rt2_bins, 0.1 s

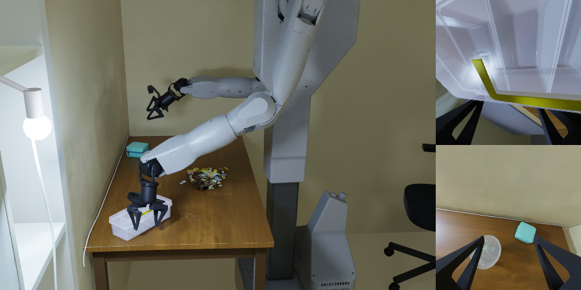R 603 -277 256, 78 -6 -62, 4 -99 14, 89. L 596 431 48, 10 25 -96, -79 -57 -23, 89. Base. Camera 490 1912 885, -9 -93 -34, -100 10 0

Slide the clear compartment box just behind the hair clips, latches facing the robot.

0 128 128 128 128 128 128 3 136 125 128 130 127 116 3 128 128 128
